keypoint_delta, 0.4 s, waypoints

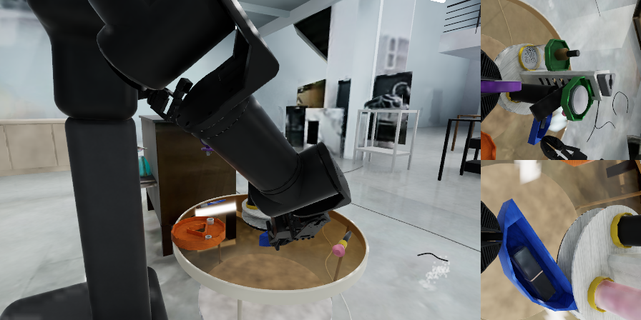R 98 331 571, -12 74 66, 98 -1 18, 9. L -123 96 890, 77 54 -35, -41 0 -91, 10. Camera 377, 0 21 98, 100 -1 0

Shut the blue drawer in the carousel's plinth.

R476500508527501505510502497 L500500500504500509496500491
